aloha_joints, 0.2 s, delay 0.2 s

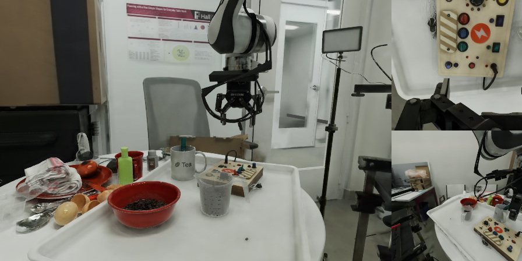R joints 7 38 -35 -114 33 143 45, 529 -285 175, 0 -1 -100, 100 -7 0, 84. Camera 341 487 307, 39 -90 -18, -92 -40 1
[0.120, 0.667, -0.613, -1.997, 0.580, 2.498, 0.777, 1.00]

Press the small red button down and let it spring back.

[0.149, 0.613, -0.636, -2.049, 0.568, 2.491, 0.807, 1.00]
